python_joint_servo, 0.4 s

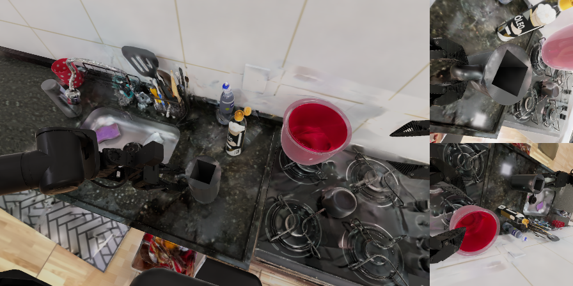R joints -57 -71 35 -94 -27 12 83, 494 -301 367, 20 65 -73, 96 3 28, 59. L joints 76 91 56 -137 61 31 -15, 336 165 140, 27 -61 -75, -90 -43 3, 24. Camera 163 8 815, 44 14 -89, 31 -95 0
right.servo_j([-0.998, -1.247, 0.616, -1.646, -0.476, 0.207, 1.450])
right.gripper.move(0.059)
left.servo_j([1.328, 1.596, 0.982, -2.388, 1.067, 0.537, -0.270])
left.gripper.move(0.024)

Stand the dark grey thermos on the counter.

right.gripper.move(0.060)
left.servo_j([1.351, 1.601, 0.961, -2.372, 1.041, 0.492, -0.261])
left.gripper.move(0.000)
